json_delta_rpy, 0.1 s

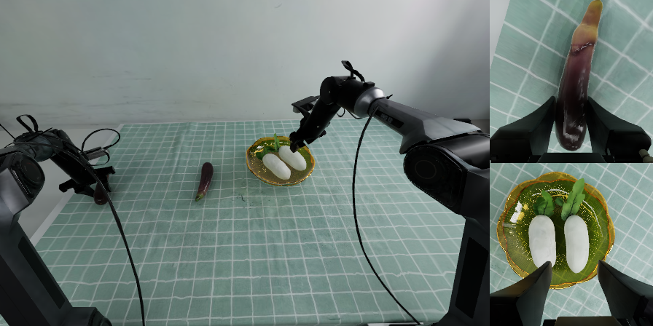R 486 -153 134, 27 15 -95, 54 -84 3, 62. L 397 523 21, 4 1 -100, 50 -86 2, 37. Camera 6 28 539, 70 1 -71, -1 -100 -2

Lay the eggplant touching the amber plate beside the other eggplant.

{"right": {"grip": 0.61}, "left": {"position": {"x": 0.2, "y": -1.4, "z": 4.7}, "rotation": {"roll": 0.0, "pitch": 0.0, "yaw": 2.2}, "grip": 0.00}}
